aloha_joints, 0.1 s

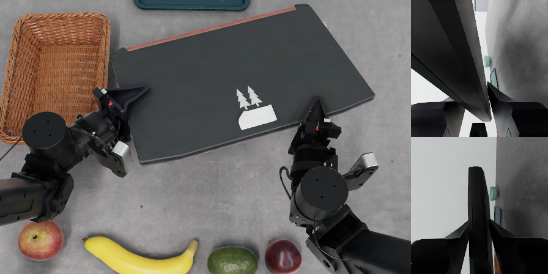R joints 37 82 22 59 47 92, 358 -195 178, 98 -17 -4, -4 2 -100, 32. L joints -18 101 35 63 32 92, 400 87 150, 66 -75 -6, -5 4 -100, 31. Camera -3 -4 848, 42 -2 -91, -1 -100 1
[-0.306, 1.765, 0.614, 1.101, 0.560, 1.597, 0.35, 0.640, 1.431, 0.384, 1.029, 0.812, 1.605, 0.36]

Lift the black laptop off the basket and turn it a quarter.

[-0.320, 1.905, 0.777, 1.043, 0.700, 1.635, 0.13, 0.688, 1.524, 0.325, 1.014, 1.039, 1.713, 0.13]
